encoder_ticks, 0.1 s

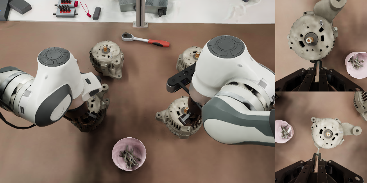R joints 15 0 31 -135 0 135 11, 345 -167 192, 1 0 -100, 57 -82 0, 8. L joints 70 -16 -114 -137 -23 141 -15, 362 196 127, 0 0 -100, -21 -98 0, 8. Camera 0 0 911, 53 1 -84, 2 -100 0
2220,2043,2404,513,2044,3579,2168,8,2844,1866,748,487,1787,3655,1883,8

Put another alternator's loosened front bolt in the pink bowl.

2228,2024,2418,513,2056,3590,2149,0,2838,1861,754,491,1779,3650,1838,0
